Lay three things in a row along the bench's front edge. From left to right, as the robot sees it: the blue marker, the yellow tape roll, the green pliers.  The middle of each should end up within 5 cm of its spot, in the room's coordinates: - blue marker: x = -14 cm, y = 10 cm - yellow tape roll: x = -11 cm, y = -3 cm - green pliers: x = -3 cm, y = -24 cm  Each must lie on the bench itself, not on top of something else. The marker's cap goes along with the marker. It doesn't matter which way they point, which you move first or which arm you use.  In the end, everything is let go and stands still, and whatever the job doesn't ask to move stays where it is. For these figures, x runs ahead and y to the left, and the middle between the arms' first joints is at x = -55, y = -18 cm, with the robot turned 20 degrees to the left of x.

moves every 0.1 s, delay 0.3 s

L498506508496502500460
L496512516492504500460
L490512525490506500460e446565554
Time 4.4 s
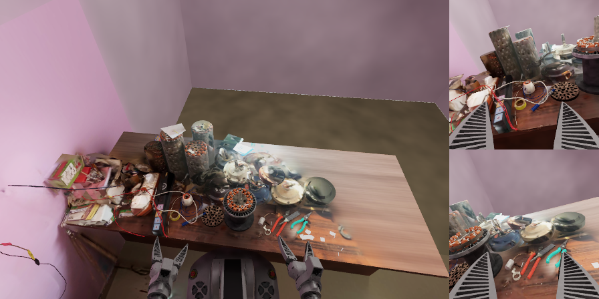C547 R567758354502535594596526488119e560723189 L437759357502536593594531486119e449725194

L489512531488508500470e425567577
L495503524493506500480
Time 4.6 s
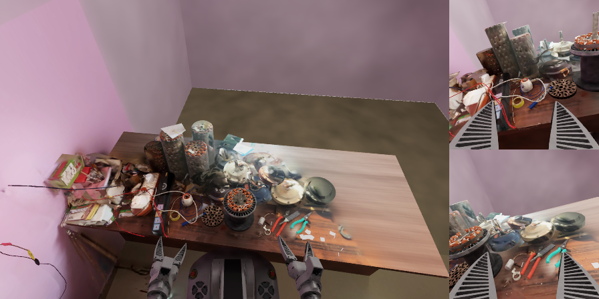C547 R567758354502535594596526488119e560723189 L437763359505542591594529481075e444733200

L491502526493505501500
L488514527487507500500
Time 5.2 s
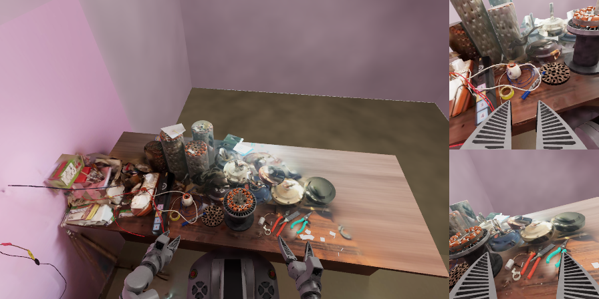C547 R567758354502535594596526488119e560723189 L433770372518561577590522462044e411753238

L487506523492504501500
L489514526488506500500
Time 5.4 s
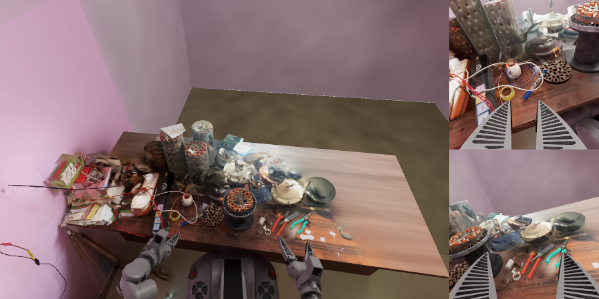C547 R567758354502535594596526488119e560723189 L432775376522568570588518455044e403751248

L491509525491505500500
L489509524492504501500
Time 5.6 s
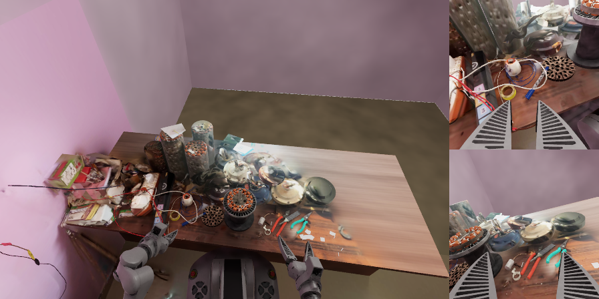C547 R567758354502535594596526488119e560723189 L430776380523572565586516452044e396747259

L491516526489506500500
L488513526490505500500
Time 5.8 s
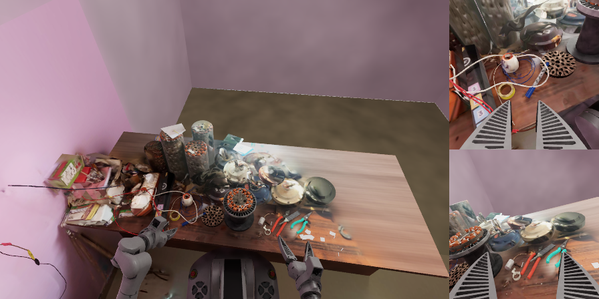C547 R567758354502535594596526488119e560723189 L428779386526576560584513447044e392743267

L488510526493504501500
L493512523495504501500
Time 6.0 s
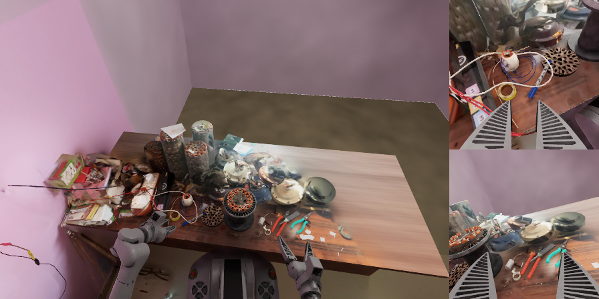C547 R567758354502535594596526488119e560723189 L428783390529581551582507443044e388738275

L495510519496503500500e493480522
L498509515496503499500e492479518
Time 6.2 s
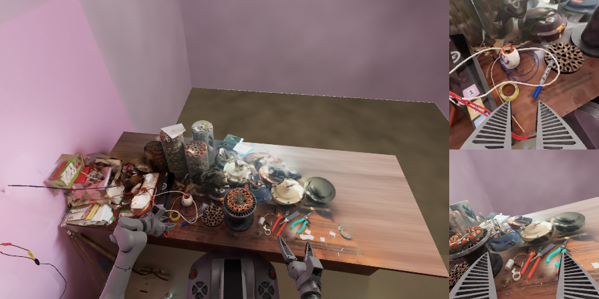C547 R567758354502535594596526488119e560723189 L425786395530584546580504440044e386734283

L492506513497501501500
L497505510
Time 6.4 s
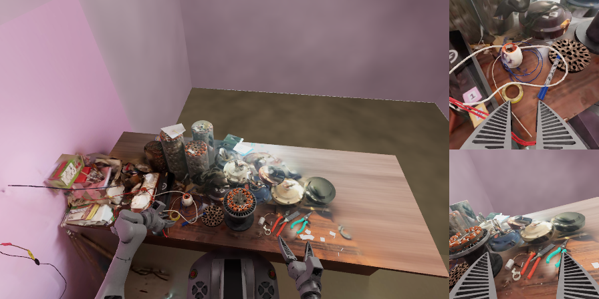C547 R567758354502535594596526488119e560723189 L426789398532585542578501438044e385730288

L501505507
L503507504e496491503
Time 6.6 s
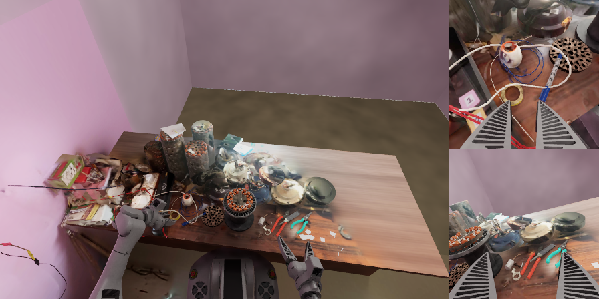C547 R567758354502535594596526488119e560723189 L424791401531586540578500437044e385727291

L503506503e494488503
L497504503499501502500
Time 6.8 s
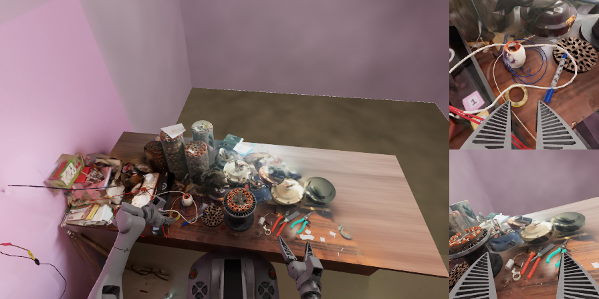C547 R567758354502535594596526488119e560723189 L423791402531586540578501438044e385726292

L500504503
L501503503
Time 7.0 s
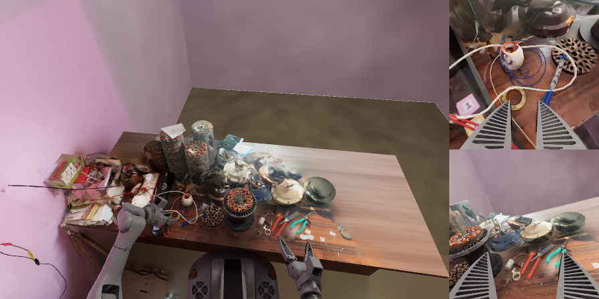C547 R567758354502535594596526488119e560723189 L424793403532586540578500437044e384725293

L502505502
L503504501e496493500
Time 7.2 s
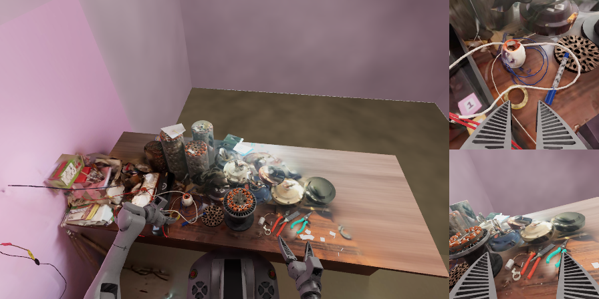C547 R567758354502535594596526488119e560723189 L424793404531587539578501437044e384723293

L503502500e496492500
L497500500
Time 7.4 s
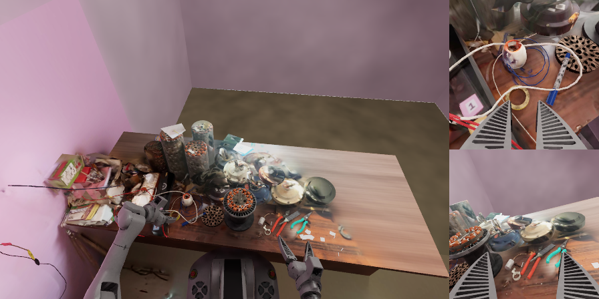C547 R567758354502535594596526488119e560723189 L424794404531587539577500437044e384723294

hold
L502501500
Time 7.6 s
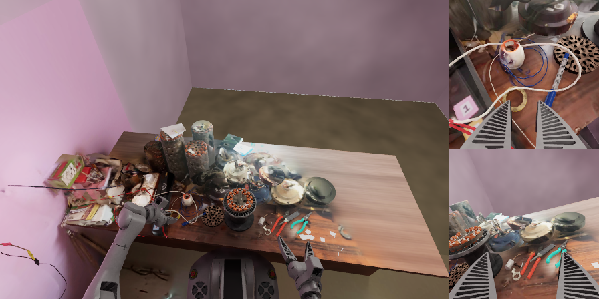C547 R567758354502535594596526488119e560723189 L424794404531587539577500437044e383722294

L502501500
hold
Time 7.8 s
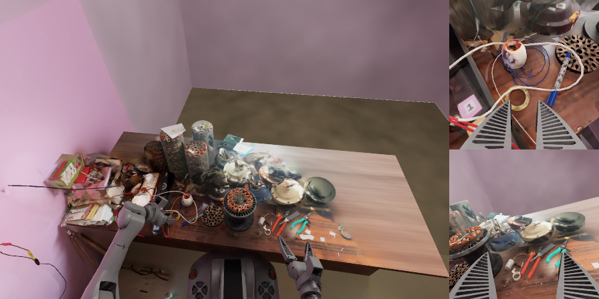C547 R567758354502535594596526488119e560723189 L424794404531587539578500437044e383721294

hold
hold
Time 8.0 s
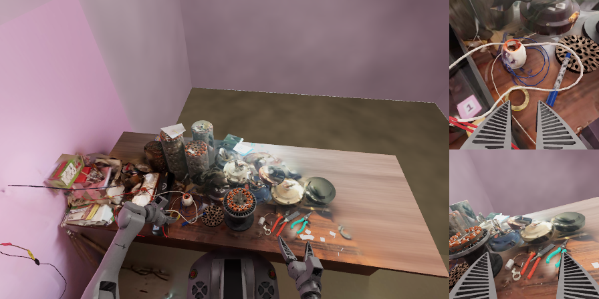C547 R567758354502535594596526488119e560723189 L425794404531587539577500437044e383721294

hold
hold
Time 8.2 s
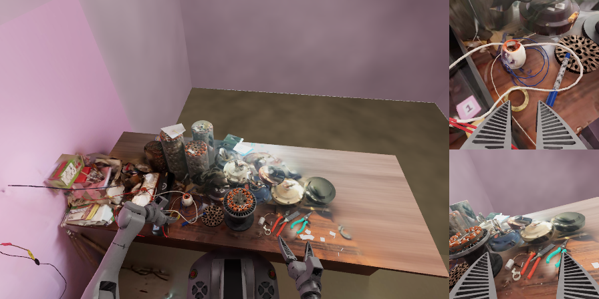C547 R567758354502535594596526488119e560723189 L425794404531587538577500436044e383721294

hold
L503507502500502499480
L506513505500503499480
L506511504500502500493
L504508505
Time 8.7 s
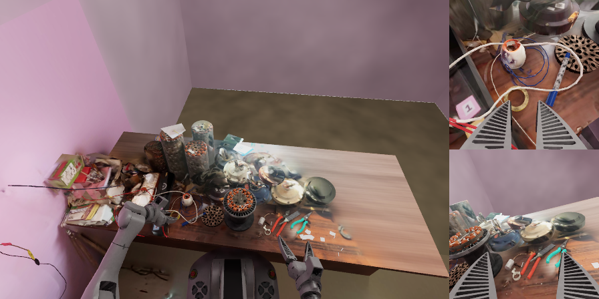C547 R567758354502535594596526488119e560723189 L425795405532587538577500436031e383722295

L503508505
L502508505500501500500e500497504
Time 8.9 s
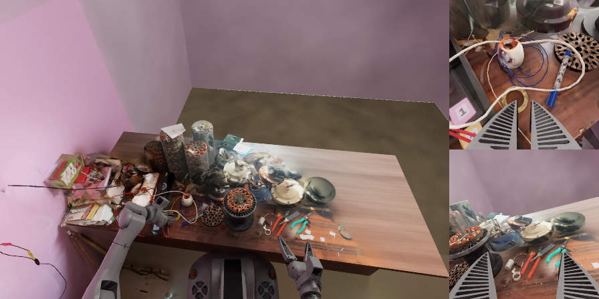C547 R567758354502535594596526488119e560723189 L426798405533587537575500434023e384722295

L501505504e499495503
L498502504
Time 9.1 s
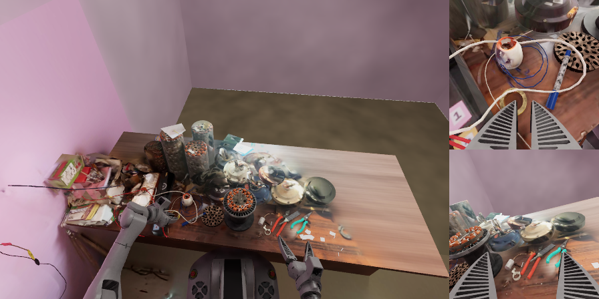C547 R567758354502535594596526488119e560723189 L427800406533587537575500434023e384723296

L500503502
L502504502
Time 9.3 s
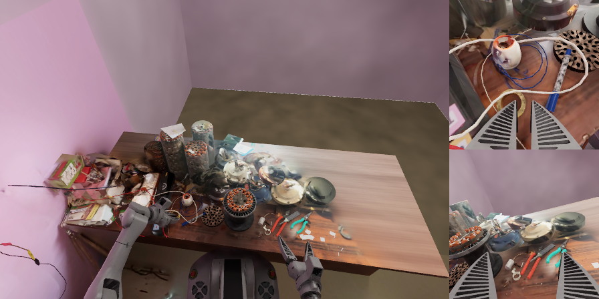C547 R567758354502535594596526488119e560723189 L428801407533587537575499433023e385722297

L503504502
L503504503
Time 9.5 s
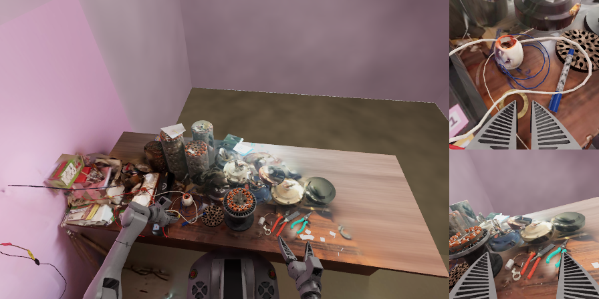C547 R567758354502535594596526488119e560723189 L427802407533587537575500434023e385722297

L501503502
hold
